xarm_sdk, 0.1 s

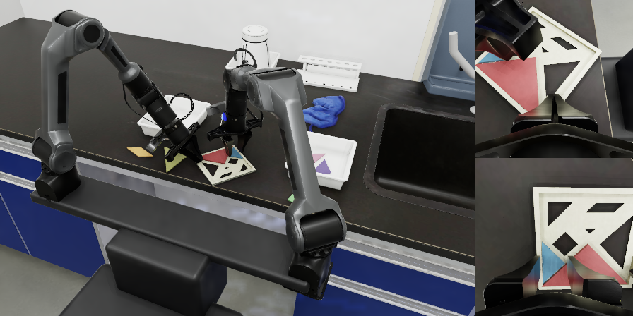R 338 1 27, -3 2 -100, -77 63 4, 32. L 265 83 23, 3 -58 -81, -100 0 -4, 0. Camera -515 -365 730, 72 30 -62, 39 -92 0
right.set_servo_cartesian([337.9, 0.7, 26.6, 178.0, 0.1, -129.3])
right.set_gripper_position(321)
left.set_servo_cartesian([264.9, 82.5, 22.8, -177.2, -35.6, -91.9])
left.set_gripper_position(0)

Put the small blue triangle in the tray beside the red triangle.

right.set_servo_cartesian([337.8, 1.3, 26.8, 177.9, 0.2, -129.6])
right.set_gripper_position(316)
left.set_servo_cartesian([263.6, 85.1, 18.9, -177.5, -34.7, -91.5])
